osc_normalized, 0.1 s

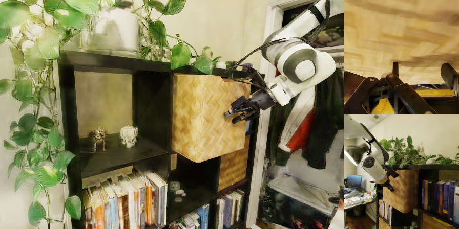R 463 98 514, 72 33 -61, 1 -89 -47, 62. Camera 78 695 646, 77 -61 -18, -61 -79 3

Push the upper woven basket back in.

[0.000, 0.000, 0.000, 0.000, 0.000, 0.000, -0.40]
